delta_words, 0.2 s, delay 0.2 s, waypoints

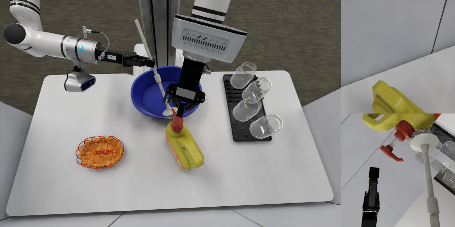R -47 350 283, 99 9 -13, 4 66 75, 16. L 32 365 144, -18 82 -54, -95 0 31, 0. Camera 650, 2 93 36, 100 -2 0

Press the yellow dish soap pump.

R right 0 tipaway 0 close 16 L left 2 down 25 near 8 tipaway 0
